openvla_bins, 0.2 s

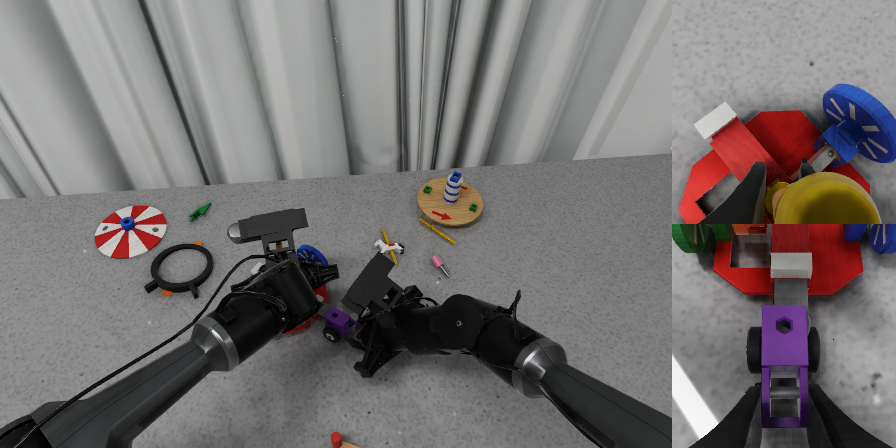R 33 156 690, -54 26 80, 54 -62 57, 22. L -77 80 723, -12 5 99, 97 -19 13, 15. Camera 654, 0 -66 -75

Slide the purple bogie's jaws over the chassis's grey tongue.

127 128 129 128 128 128 0 128 128 128 128 128 128 0
